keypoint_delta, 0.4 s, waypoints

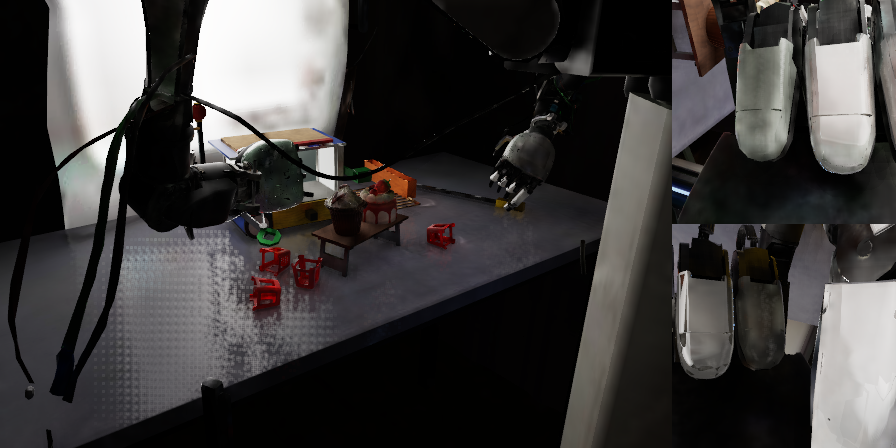R 361 399 1069, 17 98 6, 55 -14 82, 14, tips 41 90 66, 42 49 71, 27 74 5, 41 73 -7, 56 69 -19. L -132 279 769, -18 82 54, 87 -11 47, 42, tips 34 -106 75, 36 -39 78, 19 -74 13, 33 -75 -3, 47 -74 -14. Camera 412, 0 38 92, 100 0 0

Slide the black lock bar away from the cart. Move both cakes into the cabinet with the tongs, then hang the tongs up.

R499500498483503478510497521t500506501i500496501 L561481492496508488506506489i500501500
